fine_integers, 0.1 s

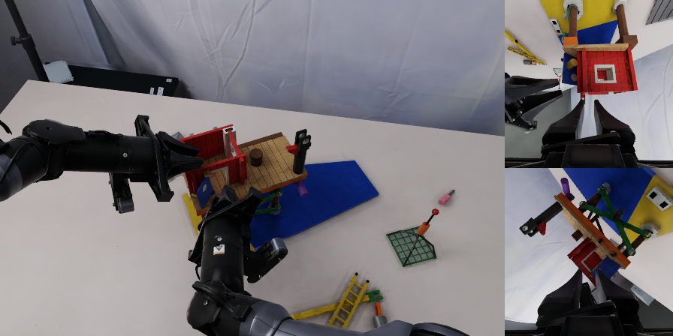R 326 48 189, 93 20 -32, -37 57 -73, 22. L 372 112 227, 47 -72 -51, 86 52 5, 17. Camera -16 -55 734, 60 10 -79, 16 -99 0
32561,4780,18946,-9961,16392,-4539,2196,37222,11202,22748,10865,18609,-5563,1655

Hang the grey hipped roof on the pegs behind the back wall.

32023,4991,20137,-10362,15971,-4425,824,37399,11643,23101,11224,18296,-5105,3974
